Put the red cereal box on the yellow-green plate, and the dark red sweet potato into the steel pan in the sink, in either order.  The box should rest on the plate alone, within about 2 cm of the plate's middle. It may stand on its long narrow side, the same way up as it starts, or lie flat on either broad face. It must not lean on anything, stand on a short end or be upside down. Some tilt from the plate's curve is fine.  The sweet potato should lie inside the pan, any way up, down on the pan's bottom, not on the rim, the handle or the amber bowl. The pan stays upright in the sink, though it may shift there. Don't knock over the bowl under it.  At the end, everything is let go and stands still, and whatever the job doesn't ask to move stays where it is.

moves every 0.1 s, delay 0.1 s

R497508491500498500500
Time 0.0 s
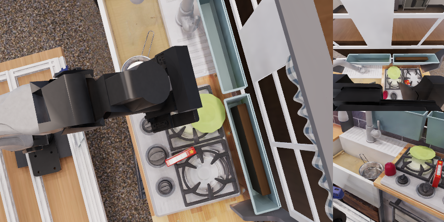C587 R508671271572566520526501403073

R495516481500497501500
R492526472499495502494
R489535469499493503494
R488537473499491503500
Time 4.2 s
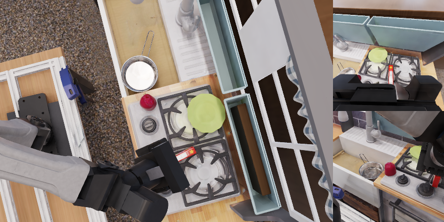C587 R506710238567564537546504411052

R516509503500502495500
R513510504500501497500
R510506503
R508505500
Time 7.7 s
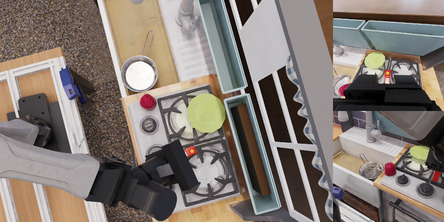C587 R511711239570562536544503410009

R501489500
R503487499
R504486499499499497500
R505486499499499496500
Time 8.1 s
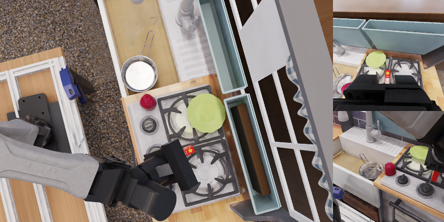C587 R510711240568563536544505410009

R505488499499499496500
R503493499
R501498500
hold
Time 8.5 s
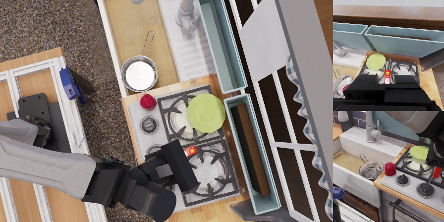C587 R511708240570561537544503410009

hold
R506500510499502501500
R512500521499505502500
R518499532498508502500
R523498533498512502500
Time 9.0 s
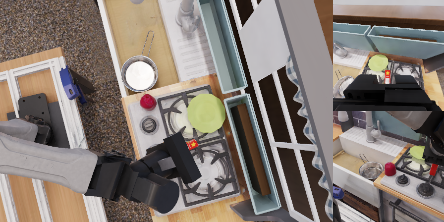C587 R512708247568563538546504411009

R524497527497515501500
R526498522498517501500
R525501518498517502500
R521505515498516503500
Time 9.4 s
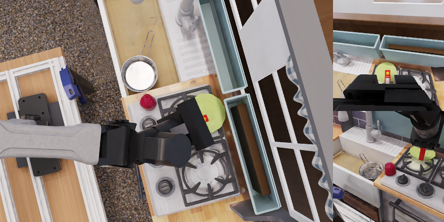C587 R519706259570564532539502408009

R514507506498513502500
R511511502499511502500
R510514501499509501500
R511516503499508502500
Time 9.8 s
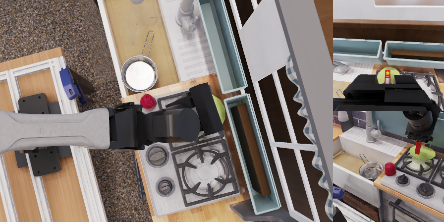C587 R522707263571566526532502405009

R510513504499506501500
R509511502499505500500
R509510499499504499500
R508511498499504499500
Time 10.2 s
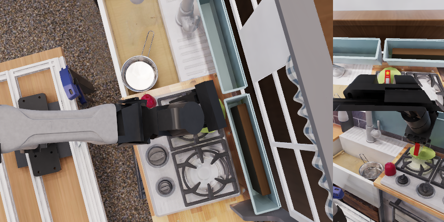C587 R523709265571566524530502405010

R507514498499503500500
R505516499499503500500
R503516499
R501514499
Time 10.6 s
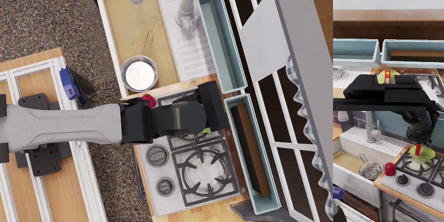C587 R525710265572565524530502405010

R499514498499503502500
R498515498499503503500
R497516498499502503500
R496514498499502503500
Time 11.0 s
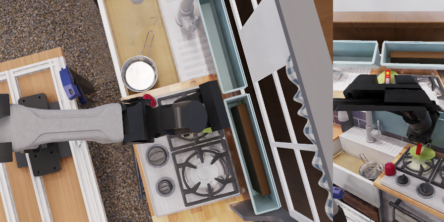C587 R526712265572565523529502404010

R496509498
R499503499
hold
hold
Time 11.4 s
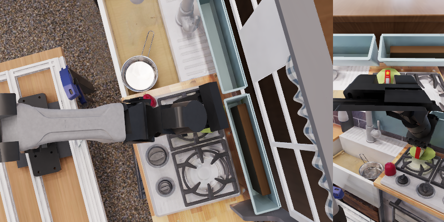C587 R525714265572567521527501404010

hold
hold
R500500500500499500531
R500500500500499500531
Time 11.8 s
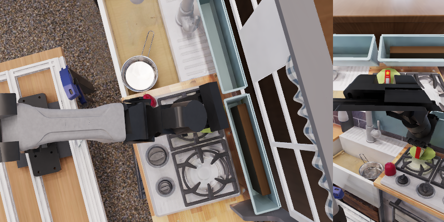C587 R525714265572567521527501404021

R500500500500500500519
hold
hold
hold
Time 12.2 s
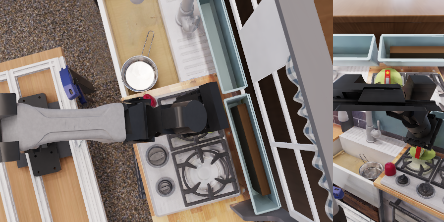C587 R525714265572567521527501404041

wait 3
R496489499
R492477498
R481467499500502501505
R473456501501505501505
R470462505501512503507
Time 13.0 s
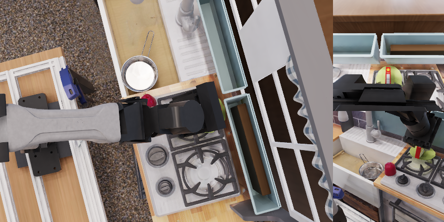C587 R520709264571568520526502403043

R467476507502517507505
R465492507502522510507
R462500504501525512505
R462500502501527512507
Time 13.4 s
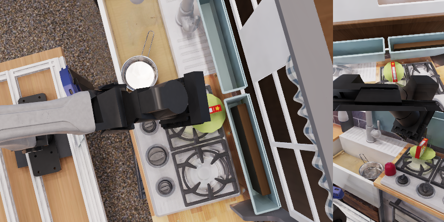C587 R511704269569572511512504401048

R462498501501528511505
R463496500501529510506
R464494501501529509505
R465491502501529508507
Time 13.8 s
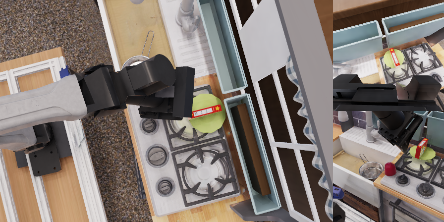C587 R500706273560580496489504401052

R466491502502528507505
R475491498501522505500
R478492497501520505505
R480492498501518504505
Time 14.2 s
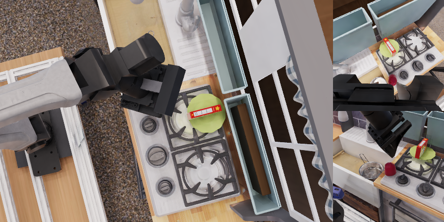C587 R491706275552584485468503405055

R481492501501516504500
R484494501500514503500
R486495499500512503500
R488495499500511503500
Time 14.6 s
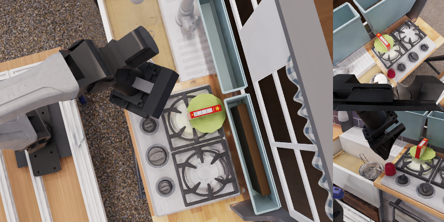C587 R486706276546586480457502410057

R489495499500510502500
R491494501500509502500
R491494501500508502500
R493494501500507502500
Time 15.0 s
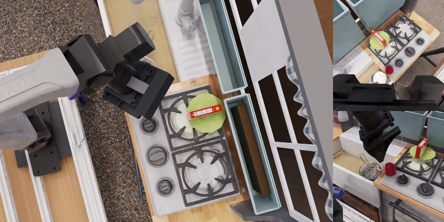C587 R482706277542588477450501413057

R495494499499506501500
R498494499499504500500
R499493499
R501493499
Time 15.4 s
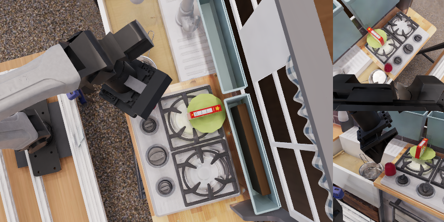C587 R481706277539588475447499415057

R501493499
R502493499
R502494499
R501496499
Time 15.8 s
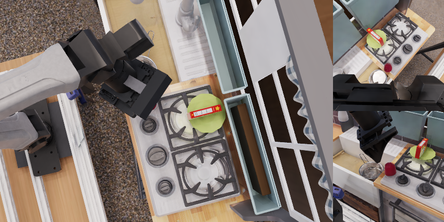C587 R481705277540588474446500416057

R500498499
hold
hold
hold
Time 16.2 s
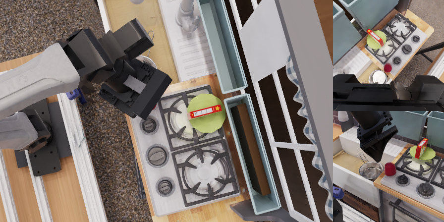C587 R481705277539588473446499416057

hold
R505508498
R509517495
R512525493
R512532491
R510531493
R509526496
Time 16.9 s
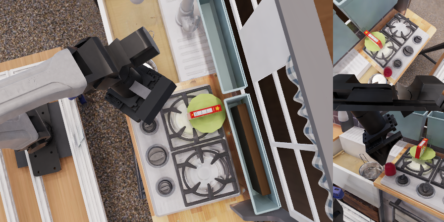C587 R485711274540587472444499417057

R508523498501497501500
R507522497501497501500
R503519498501497502500
R502518498501498502500
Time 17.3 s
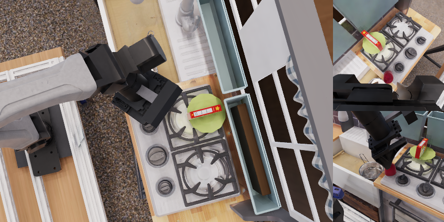C587 R488715273541587472444500417057

R501518499501498502500
R501519498501498503500
R499520498501498503500
R499519498501498503500
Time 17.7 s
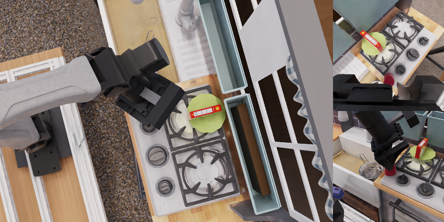C587 R490717272542587473444501417057

R499519498501497503500
R499517498501498503500
R498515498501498503500
R496512499501498503500
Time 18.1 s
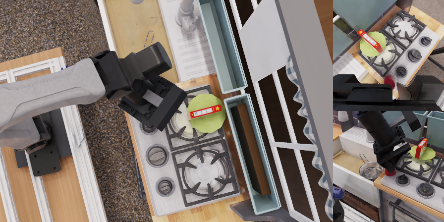C587 R491719272542586473444501417057

R495511500501498504500
R494511500501498504500
R494511499501498504500
R494510499500498503500
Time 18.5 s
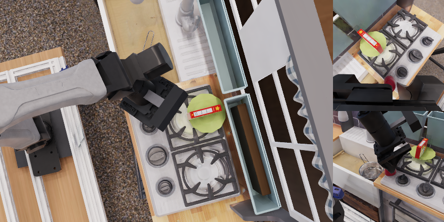C587 R490721272541587474445501417057

R496506500
R499502501
hold
hold
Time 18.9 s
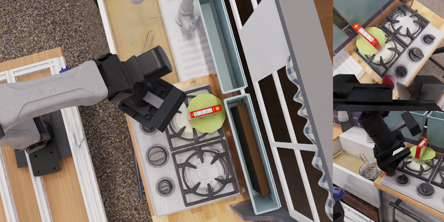C587 R489722272540588474446500416057

hold
hold
R500500500500500500472
R500500500500500500472
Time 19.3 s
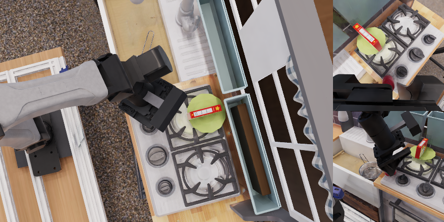C587 R490722272540588474446500416048

R500500499500500500481
hold
hold
hold
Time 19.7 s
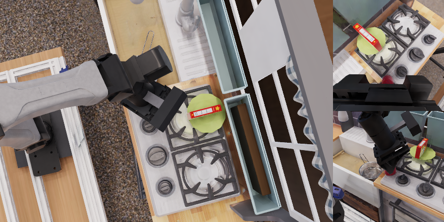C587 R489722272540588474446500416033

R500490500500500500506
R500480500
R500473500
R503466501
R503472502
R501481501
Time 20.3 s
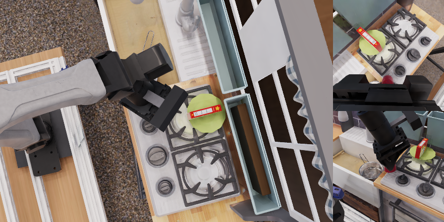C587 R490716272540588474446500416033

R499489500
R499491500
R501491500
R502490501
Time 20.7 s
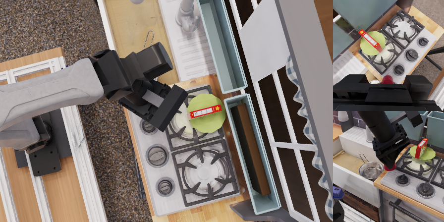C587 R489716271539588474446498416033

R503491502
R504492502
R502496501
hold
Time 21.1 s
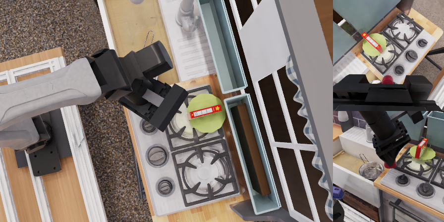C587 R490713272540588475446500416033

hold
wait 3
R497501510500493500500
R495501521500486500500
R492501530500479500500
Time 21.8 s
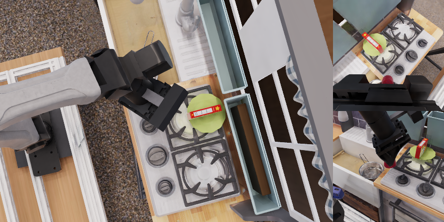C587 R489713273541588476450500414033

R491502535500475500500
R492506534500474500500
R492511533500474500500
R493525527500480500500
